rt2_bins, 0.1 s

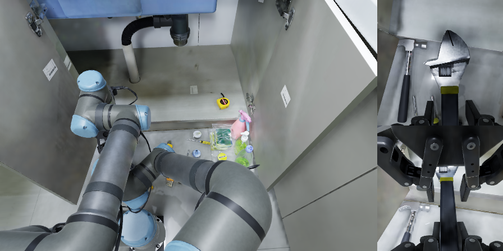R 337 235 211, 75 12 -65, 17 -99 1, 23. L 393 245 218, 12 2 -99, 17 -99 0, 41. Camera -132 -23 1007, 54 -4 -84, -7 -100 0

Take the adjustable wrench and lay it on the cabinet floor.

0 129 121 120 128 128 127 255 128 128 128 128 128 128 137
